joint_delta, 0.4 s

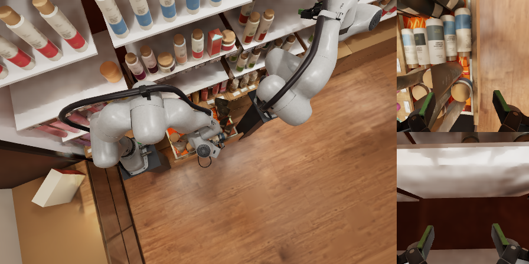R joints -55 -75 -17 -173 41 122 102, 246 -680 393, 85 0 -53, -1 100 -1, 91. L joints -100 36 -5 -131 75 162 -83, -133 15 -86, 22 -18 -96, -97 1 -22, 91. Camera -318 148 1120, 23 -9 -97, -38 -92 -1

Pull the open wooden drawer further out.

L519622490589466512533500
